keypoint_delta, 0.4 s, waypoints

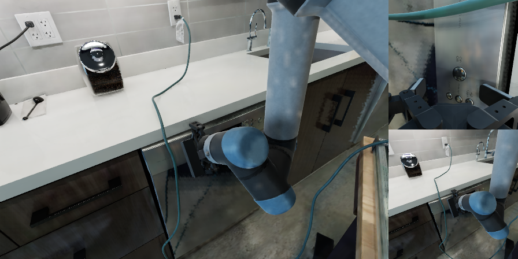R -25 391 474, -36 59 72, -26 -81 53, 85. Camera 285, -5 55 83, 100 9 0

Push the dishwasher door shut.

R512500481499497502501505498
